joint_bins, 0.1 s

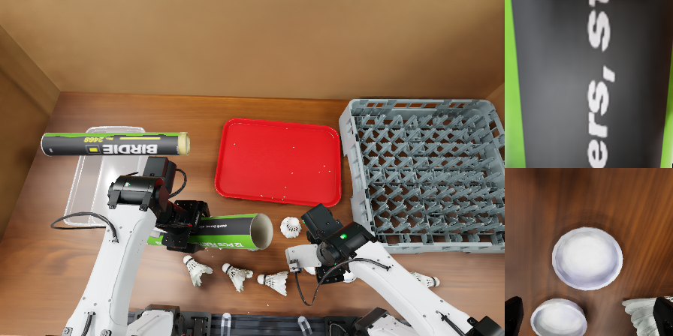R joints 33 79 48 -59 0 -68, 175 -135 83, 0 0 -100, 98 18 0, 84. L joints 0 81 72 -86 27 -81, 210 166 201, -9 -46 -88, 99 -16 -2, 67. Camera 75 54 891, 41 0 -91, 3 -100 1

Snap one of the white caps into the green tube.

128 130 123 136 128 128 231 128 128 128 128 128 128 71
